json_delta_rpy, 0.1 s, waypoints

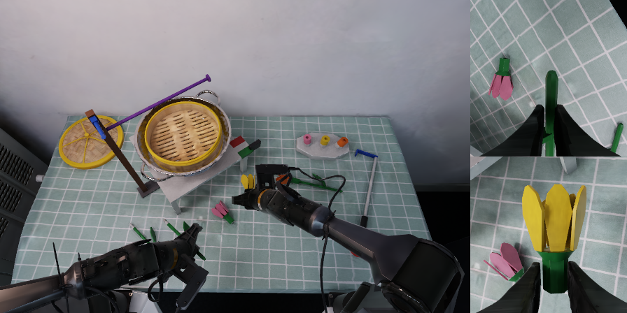R 277 -56 108, 40 26 -88, 14 -96 -23, 18. L 123 91 144, 28 -26 -92, -74 56 -38, 7. Camera -17 -15 849, 50 1 -87, 1 -100 0

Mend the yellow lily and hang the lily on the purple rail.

{"right": {"position": {"x": -5.3, "y": 17.7, "z": 50.4}, "rotation": {"roll": 13.9, "pitch": 9.1, "yaw": -10.0}, "grip": 0.00}, "left": {"position": {"x": 6.3, "y": -2.8, "z": 70.6}, "rotation": {"roll": -24.0, "pitch": -6.3, "yaw": 5.4}, "grip": 0.00}}
